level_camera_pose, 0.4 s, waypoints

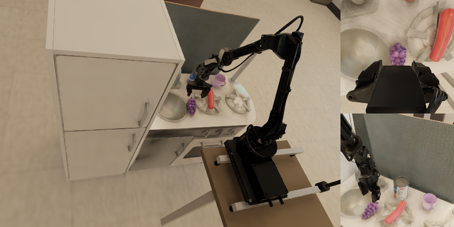R 318 617 570, 11 99 -3, 99 -10 4, 51. Camera 700, 26 78 57, 95 -32 0
R579654392511599497599490504051

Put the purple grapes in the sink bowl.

R581667391511599494599489503052
